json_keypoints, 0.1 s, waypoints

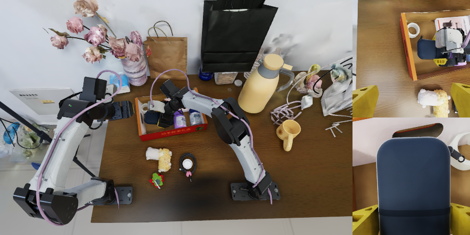R 358 96 49, -1 57 -82, 100 0 -2, 68. L 277 234 254, 49 -20 -85, 1 -97 24, 79. Camera -133 6 919, 49 1 -87, -3 -100 -2
{"right": {"points": [359.6, 27.1, 147.3, 314.0, 96.0, 49.8, 401.9, 95.9, 48.3]}, "left": {"points": [218.4, 257.9, 356.2, 277.2, 185.4, 265.9, 276.5, 281.8, 242.6]}}

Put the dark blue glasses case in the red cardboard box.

{"right": {"points": [355.8, 44.6, 142.4, 311.9, 88.5, 31.3, 396.4, 89.1, 30.3]}, "left": {"points": [218.3, 258.1, 355.9, 276.5, 184.4, 265.9, 276.8, 281.6, 242.2]}}
